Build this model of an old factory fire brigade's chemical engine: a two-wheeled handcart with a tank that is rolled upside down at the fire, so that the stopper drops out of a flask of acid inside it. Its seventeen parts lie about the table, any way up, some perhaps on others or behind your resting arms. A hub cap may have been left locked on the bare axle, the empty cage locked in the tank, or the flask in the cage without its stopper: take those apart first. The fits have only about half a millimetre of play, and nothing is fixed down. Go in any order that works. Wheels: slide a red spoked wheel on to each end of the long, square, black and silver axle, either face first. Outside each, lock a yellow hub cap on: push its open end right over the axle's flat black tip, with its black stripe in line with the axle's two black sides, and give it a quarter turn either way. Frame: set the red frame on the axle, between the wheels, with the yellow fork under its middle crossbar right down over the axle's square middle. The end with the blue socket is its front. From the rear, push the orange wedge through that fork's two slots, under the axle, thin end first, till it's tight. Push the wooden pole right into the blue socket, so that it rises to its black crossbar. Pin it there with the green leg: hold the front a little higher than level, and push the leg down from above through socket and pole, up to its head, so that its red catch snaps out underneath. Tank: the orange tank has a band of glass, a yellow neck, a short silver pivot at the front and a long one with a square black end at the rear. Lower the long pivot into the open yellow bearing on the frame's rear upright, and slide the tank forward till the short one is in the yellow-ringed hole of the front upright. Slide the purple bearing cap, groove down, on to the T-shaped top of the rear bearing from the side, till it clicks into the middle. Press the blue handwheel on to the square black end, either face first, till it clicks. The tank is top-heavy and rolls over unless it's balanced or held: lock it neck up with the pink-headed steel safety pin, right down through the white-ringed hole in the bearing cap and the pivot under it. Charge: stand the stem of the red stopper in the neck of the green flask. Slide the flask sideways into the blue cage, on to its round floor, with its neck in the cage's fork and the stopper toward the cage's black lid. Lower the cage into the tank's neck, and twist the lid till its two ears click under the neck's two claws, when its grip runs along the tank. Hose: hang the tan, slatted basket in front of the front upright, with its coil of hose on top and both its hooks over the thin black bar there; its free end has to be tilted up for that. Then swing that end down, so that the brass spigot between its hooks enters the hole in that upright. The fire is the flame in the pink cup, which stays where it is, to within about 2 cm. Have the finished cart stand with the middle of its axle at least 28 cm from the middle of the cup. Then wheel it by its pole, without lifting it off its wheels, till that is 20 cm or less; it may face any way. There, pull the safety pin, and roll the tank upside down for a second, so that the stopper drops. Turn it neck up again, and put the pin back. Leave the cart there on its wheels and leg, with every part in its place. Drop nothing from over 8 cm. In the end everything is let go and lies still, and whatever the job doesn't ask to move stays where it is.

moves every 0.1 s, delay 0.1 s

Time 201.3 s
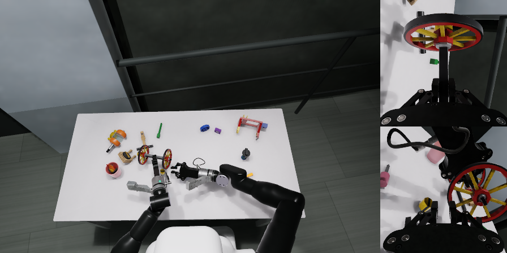C563 R478799345406526521499562422016e596739293 L456791362482539590508592461012e423776237

R497503502490503498500 L498474526500511502490
R495504501488503498500 L499475527501513500490
R494505503485505498500 L502478529500517499490
R493505502484505498500 L497476530501517498490
R494505502484505497500 L497478528502517497490
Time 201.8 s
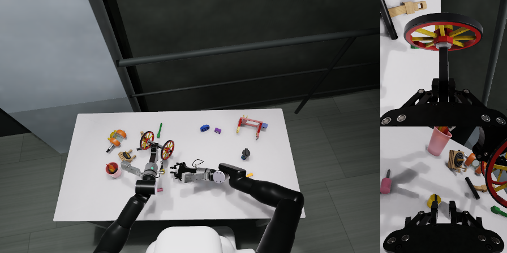C563 R477803345409536521495541409016e595739294 L459782374510542590499591458012e414772246

R494505502483505497500 L496482522504517495490
R493505501483505498500e494506501 L495484518505517494490e493495506
R493505502484505498500e493507501 L493488512506516493490e496497502
R494507502483506498500 L493489509507514491490
R494509502487504498500 L492494504507512493490
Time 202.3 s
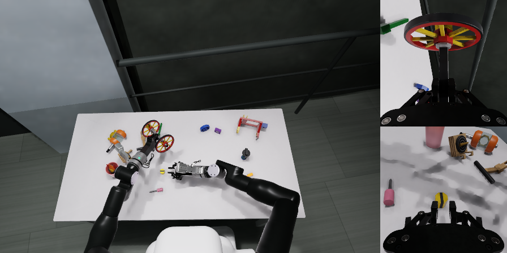C563 R474806346413547516487511401016e592740295 L460776381543531585499594466012e410768250

R494509502492503499500 L492496501507510495490
R495508503494502499500 L493497500505507496490e509506500
R496507502495501499500 L495497500504505497490e515509500
R496506502497501500524 L497499500503503497490
R496506502499501500524 L497501499502503498490
